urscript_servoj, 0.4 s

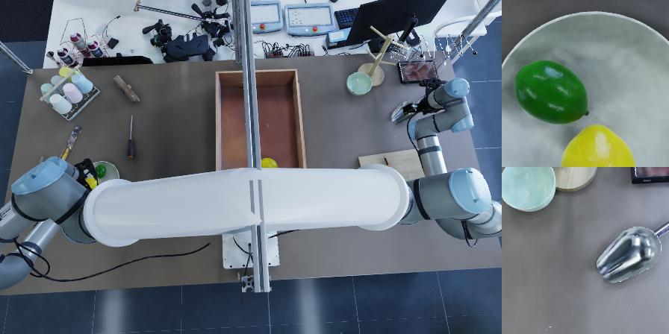R joints 91 -95 100 -80 137 11, 490 -787 241, 17 5 -99, -3 -100 -5, 88. L joints -56 -65 -91 -144 -127 17, 297 771 42, 0 0 -100, -87 -48 0, 86. Camera -170 -5 1633, 31 -1 -95, -6 -100 0
servoj([1.5858, -1.6667, 1.7381, -1.4007, 2.3845, 0.1945]) # right
rq_move(0) # right
servoj([-0.9860, -1.1394, -1.5878, -2.5213, -2.2109, 0.2898]) # left
rq_move(4) # left

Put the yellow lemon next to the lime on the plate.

servoj([-1.0490, -1.1069, -1.6673, -2.4312, -2.2416, 0.3588]) # left
rq_move(5) # left
